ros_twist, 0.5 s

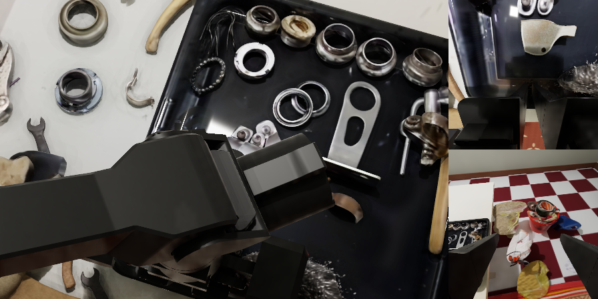R 354 -307 274, 78 1 -62, 2 -100 0, 85. L 255 85 11, 0 1 -100, 15 -99 -1, 5. Camera 151 1 749, 28 14 -95, 44 -90 0

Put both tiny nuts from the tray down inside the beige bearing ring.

right_twist: {linear: {x: 0.000, y: 0.000, z: 0.000}, angular: {x: 0.00, y: 0.00, z: 0.00}}
right_gripper: {position: 0.085}
left_twist: {linear: {x: 0.002, y: -0.001, z: 0.033}, angular: {x: 0.01, y: 0.01, z: 0.00}}
left_gripper: {position: 0.002}
